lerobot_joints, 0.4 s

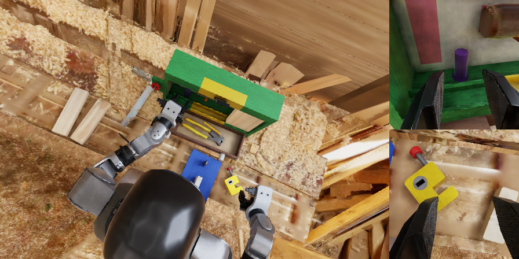R joints 18 -43 -23 -34 34 66 21, 192 -266 69, 54 13 -83, 23 -97 0, 51. L joints -14 15 -21 0 -17 8 22, 369 94 103, 98 -6 -17, -6 -100 0, 35. Camera 71 32 857, 28 -3 -96, 46 -87 16
{"right_j1.pos": 18.0, "right_j2.pos": -43.0, "right_j3.pos": -23.4, "right_j4.pos": -34.0, "right_j5.pos": 34.1, "right_j6.pos": 66.4, "right_j7.pos": 21.5, "right_grip.pos": 62, "left_j1.pos": -14.5, "left_j2.pos": 15.0, "left_j3.pos": -21.4, "left_j4.pos": 0.0, "left_j5.pos": -17.3, "left_j6.pos": 8.0, "left_j7.pos": 21.5, "left_grip.pos": 43}

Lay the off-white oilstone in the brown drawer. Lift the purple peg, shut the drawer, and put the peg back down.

{"right_j1.pos": 22.4, "right_j2.pos": -38.1, "right_j3.pos": -28.4, "right_j4.pos": -30.9, "right_j5.pos": 32.7, "right_j6.pos": 63.1, "right_j7.pos": 19.6, "right_grip.pos": 62, "left_j1.pos": -14.5, "left_j2.pos": 15.0, "left_j3.pos": -21.4, "left_j4.pos": 0.0, "left_j5.pos": -17.3, "left_j6.pos": 8.0, "left_j7.pos": 21.5, "left_grip.pos": 42}
